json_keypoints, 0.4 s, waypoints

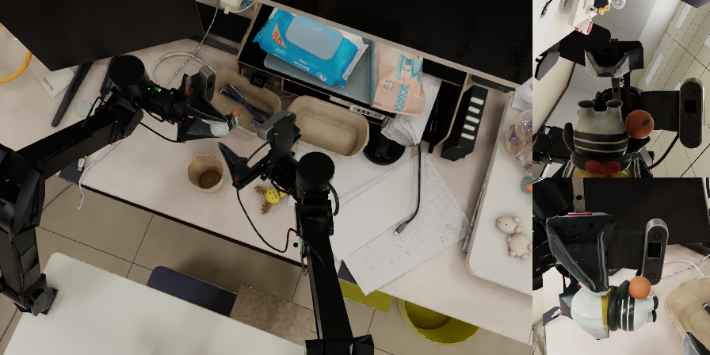R 421 -3 204, 38 91 -16, 82 -41 -41, 88. L 426 38 202, -7 -100 0, 44 -3 90, 37. Camera 174 -139 1044, 22 7 -97, 33 -94 0
{"right": {"points": [375.6, -112.6, 223.2, 376.4, 19.0, 226.0, 465.0, -25.1, 182.1]}, "left": {"points": [434.0, 158.1, 201.8, 438.3, 37.4, 227.3, 413.0, 39.3, 176.0]}}

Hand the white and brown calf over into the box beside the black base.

{"right": {"points": [389.5, -69.9, 217.0, 390.9, 61.9, 219.9, 480.1, 16.6, 175.7]}, "left": {"points": [434.3, 157.8, 202.2, 430.3, 37.8, 211.1, 421.5, 38.4, 193.1]}}
